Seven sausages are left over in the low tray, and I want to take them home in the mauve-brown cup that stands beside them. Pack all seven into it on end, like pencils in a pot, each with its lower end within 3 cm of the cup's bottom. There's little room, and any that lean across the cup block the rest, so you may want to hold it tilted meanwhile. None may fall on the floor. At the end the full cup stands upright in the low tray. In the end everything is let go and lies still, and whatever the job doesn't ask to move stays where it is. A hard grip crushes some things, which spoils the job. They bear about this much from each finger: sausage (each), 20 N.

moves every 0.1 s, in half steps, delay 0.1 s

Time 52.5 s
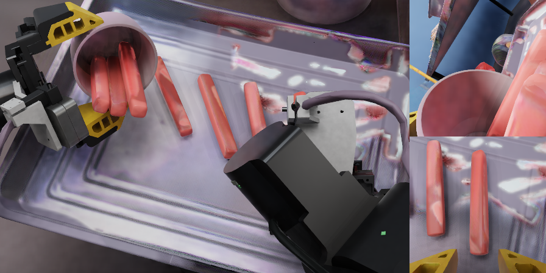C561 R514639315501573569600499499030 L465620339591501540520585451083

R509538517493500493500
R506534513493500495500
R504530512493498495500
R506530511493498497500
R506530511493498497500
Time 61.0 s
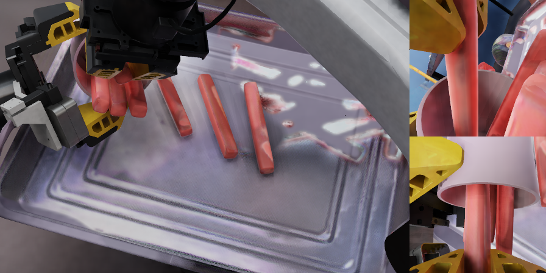C561 R468610328459591507590540514019 L465620339591501540520585451083

R500526516498500498514
R502524512495500497508
R501522506
R501512504
hold
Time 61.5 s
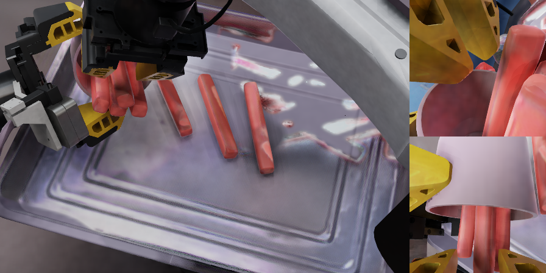C561 R468614330460591505591539514030 L465620339591501540520585451083

R502494498
R502496498
hold
hold
R516482496504500499500
R529466494508502499500
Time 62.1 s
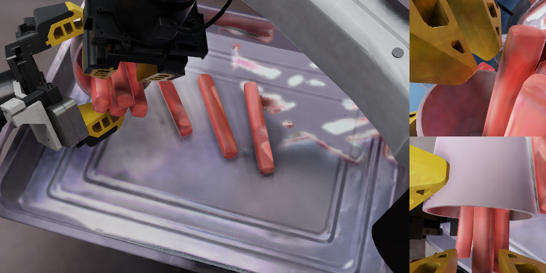C561 R468614329460592505591539514030 L465620339591501540520585451083

R547472487518504495500
R560480481527506492500
R569500477534508487500
R571520477536510482500
R575540477535512479500
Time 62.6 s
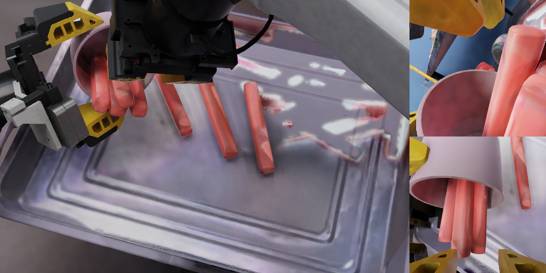C561 R478614327463590521593534516030 L465620339591501540520585451083

R575548475535512477500
R572546471537510476500
R573544473539510476500
R575542475539512476500
R577544474539512476500
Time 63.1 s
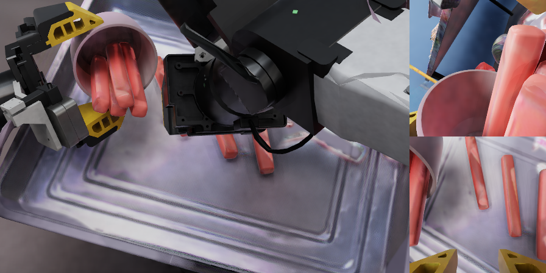C561 R489623323472587541596522517030 L465620339591501540520585451083

R575544477537512476500
R569540477533512477500
R558532483527510480500
R547530487522510485500
R537528490518508487500
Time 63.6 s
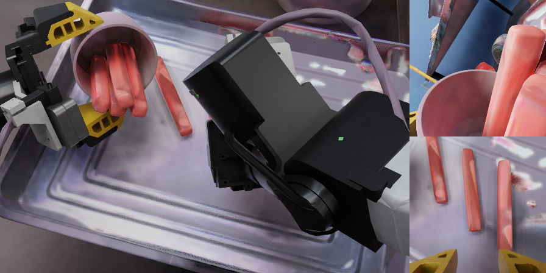C561 R499631319483580558598510515030 L465620339591501540520585451083

R531528489515506490500
R525524490513504490500
R523520490511504492500
R521518491511504492500
R521518489509504495500
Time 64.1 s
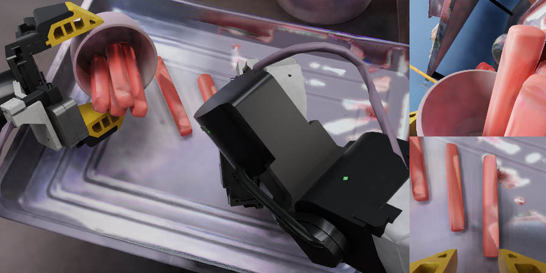C561 R502636319487577562599506514030 L465620339591501540520585451083

R521518489509502495500
R519514489509502495500
R517508489507502495500
R513504492505502495500
R511502492505502495500
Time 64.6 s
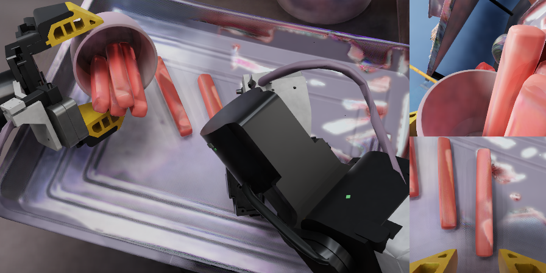C561 R503638318487576564599505514030 L465620339591501540520585451083

R511502492506502497500
R511502492506502497500
R509502495
R506500497
hold
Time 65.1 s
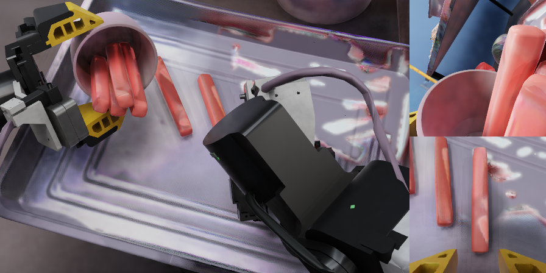C561 R504638317489575565599503513030 L465620339591501540520585451083

hold
hold
hold
hold
R500512510
R498522516
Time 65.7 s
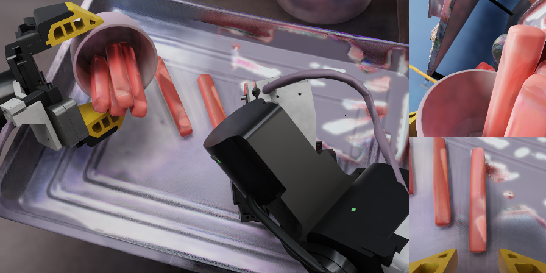C561 R504638318488573567599504513030 L465620339591501540520585451083

R501532518500502498500
R504542516495502495500
R508540513493502493500
R508534515495502495500
R506530513495500495500
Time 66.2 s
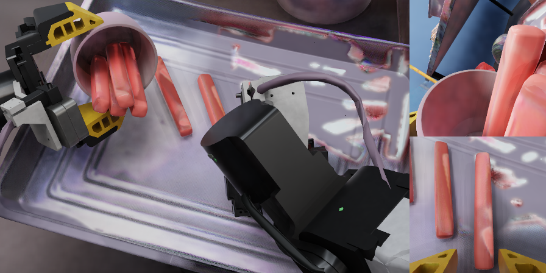C561 R503641321488572568599505513030 L465620339591501540520585451083

R508532513495500495500
R508534513495500495500
R507530509493500495500
R507526503493500495500
R506520501493500497500
